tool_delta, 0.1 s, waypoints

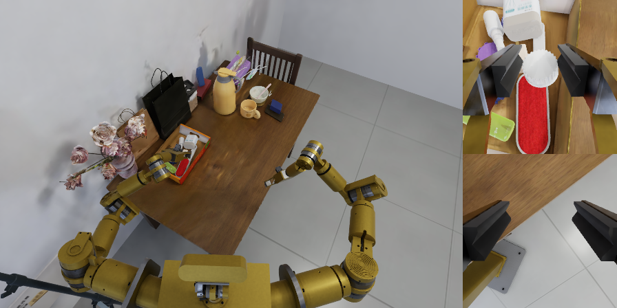R 224 1199 613, -17 95 26, 92 6 39, 64. L -245 1211 810, 20 76 62, 95 0 -31, 37. Camera 1334, 1 83 55, 100 -1 0

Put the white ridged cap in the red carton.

R500500500500500500501 L495483495500500499490
